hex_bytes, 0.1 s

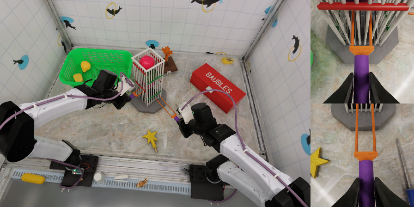R 132 728 349, -41 74 54, 79 0 61, 18. L -113 710 461, 50 76 42, 64 0 -77, 18. Camera 829, 2 85 52, 100 -2 0

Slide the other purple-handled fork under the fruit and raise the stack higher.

8338028258047E07FCFFF800800800800800800FFF
